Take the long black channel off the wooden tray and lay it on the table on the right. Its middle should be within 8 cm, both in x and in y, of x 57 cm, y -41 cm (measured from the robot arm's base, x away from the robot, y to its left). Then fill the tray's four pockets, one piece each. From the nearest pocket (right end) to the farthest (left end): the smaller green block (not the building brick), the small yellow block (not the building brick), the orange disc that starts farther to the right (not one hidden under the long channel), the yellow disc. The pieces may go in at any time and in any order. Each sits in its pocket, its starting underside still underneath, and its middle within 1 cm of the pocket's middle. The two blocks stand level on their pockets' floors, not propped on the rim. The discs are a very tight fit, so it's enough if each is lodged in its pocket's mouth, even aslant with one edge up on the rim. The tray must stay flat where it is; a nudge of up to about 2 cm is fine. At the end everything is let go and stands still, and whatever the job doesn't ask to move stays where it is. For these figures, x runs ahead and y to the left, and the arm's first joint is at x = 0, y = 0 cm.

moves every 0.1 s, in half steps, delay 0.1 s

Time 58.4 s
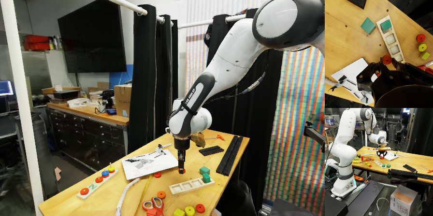C514 R522621415500600499491498400036e578478349

R524492453504448499490
R521494460504454499490
R519494467504460499490
R516498476502470499490
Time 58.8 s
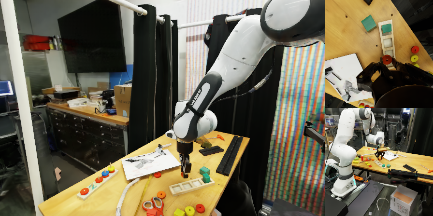C514 R525622408500600499516499401036e580476347

R512502484502478499490
R509504489502482499490
R508508491502484499490
R507510494502484499490
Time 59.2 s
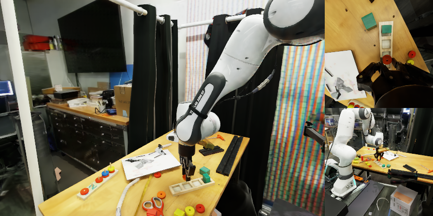C514 R526623406500600498526499403036e581475347

R505508496504488499490
R502504499504492499490
hold
hold
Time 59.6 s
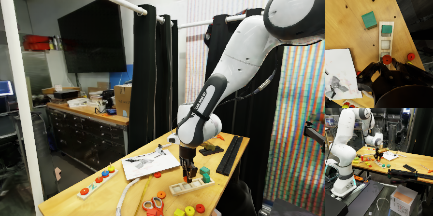C514 R527624405500600499531499405036e581475347

R499500504
R499500504
R501500504
hold
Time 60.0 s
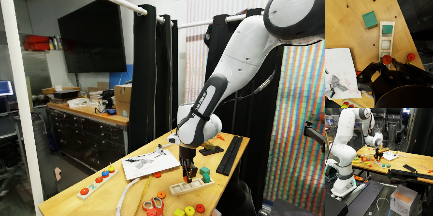C514 R527624405500600500532500405036e581475347

hold
hold
R501512502
R499522502
R499530502
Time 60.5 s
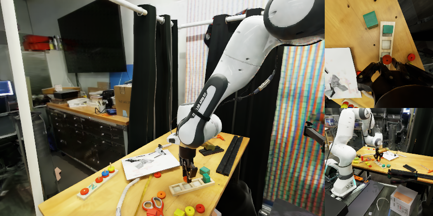C514 R527625405500600500532500405036e581476347

R499534502
R499534504
R497530505
R496526507
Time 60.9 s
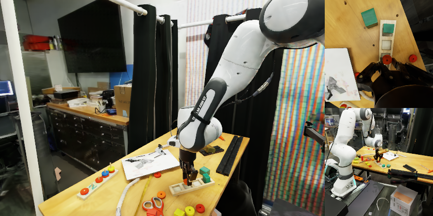C514 R527628404500600500533500405036e580477349

R496524507
R494522508
R494518508
R494514508
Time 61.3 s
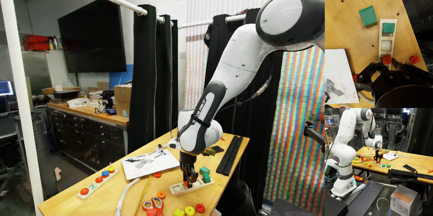C514 R527631404500600500533500405036e579478350

R493510511
R493508511
R494508508
R495506506
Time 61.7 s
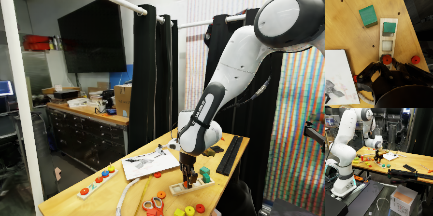C514 R527631405500600500532500405036e578479350

R496504501
hold
hold
hold
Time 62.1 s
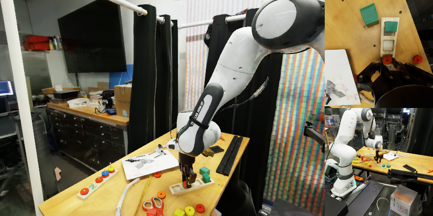C514 R526632406500600501531501405036e577480351

hold
hold
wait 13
R501500498498498501517
R501498498498498501517
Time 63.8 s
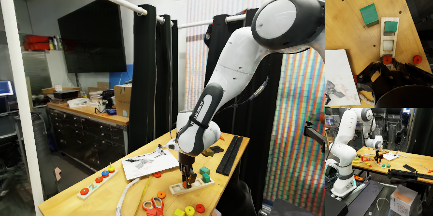C514 R526632406500600500531500405036e577480351

R501498498498498501517
R499496502501498502511
R495470504
R495446506
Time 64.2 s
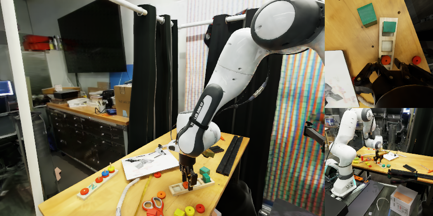C514 R527633405501600499531499405053e578479350

R494424479
R496408451
R497420421
R503438399501504502500
